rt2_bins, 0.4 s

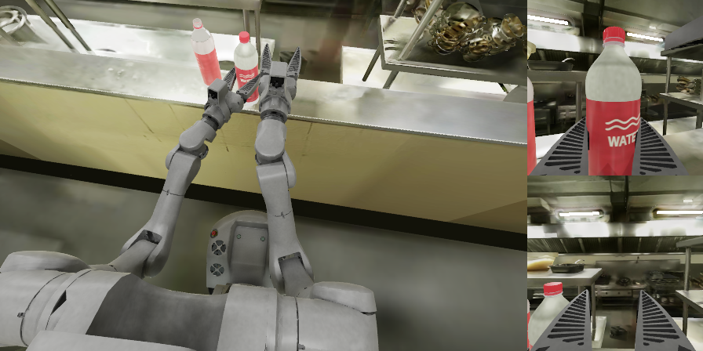R 542 -107 275, 100 -3 1, -3 -100 -1, 80. L 584 6 147, 93 -37 -2, -37 -93 2, 81. Base. Camera -55 -111 747, 39 4 -92, 10 -100 0

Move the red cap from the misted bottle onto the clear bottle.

0 128 124 129 127 128 127 81 153 57 126 127 128 115 169 128 128 128
